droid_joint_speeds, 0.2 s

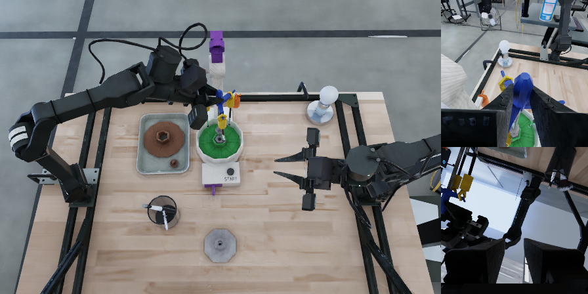R joints 17 55 49 -12 27 -12, -20 -130 314, 19 95 -27, -94 9 -34, 23. L joints 27 92 86 -23 15 8, 182 16 310, 16 -87 -46, -98 -18 0, 18. Camera -294 4 1020, 42 1 -91, 0 -100 -1

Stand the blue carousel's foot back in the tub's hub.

[0.00, 0.00, 0.00, 0.00, 0.00, 0.00, 0.70, -0.01, -0.01, -0.07, 0.05, -0.01, 0.01, 1.00]
